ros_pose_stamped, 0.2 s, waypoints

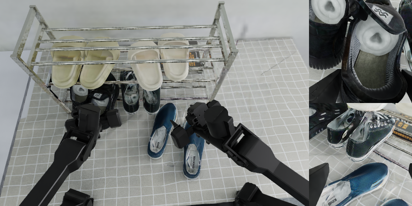R 261 -68 239, 69 50 -52, 59 -81 0, 86. L 312 241 156, 77 5 -64, 15 -98 11, 61. Camera -20 37 864, 47 -2 -88, -4 -100 0
right_pose: {position: {x: 0.2614, y: -0.0682, z: 0.2387}, orientation: {x: -0.830, y: -0.269, z: -0.463, w: 0.153}}
right_gripper: {position: 0.0859}
left_pose: {position: {x: 0.3122, y: 0.2409, z: 0.1556}, orientation: {x: 0.900, y: 0.092, z: 0.426, w: 0.016}}
left_gripper: {position: 0.0610}

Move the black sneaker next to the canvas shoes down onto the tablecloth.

right_pose: {position: {x: 0.2613, y: -0.0682, z: 0.2387}, orientation: {x: -0.830, y: -0.269, z: -0.463, w: 0.153}}
right_gripper: {position: 0.0860}
left_pose: {position: {x: 0.2774, y: 0.2413, z: 0.1598}, orientation: {x: 0.904, y: 0.059, z: 0.422, w: 0.013}}
left_gripper: {position: 0.0206}
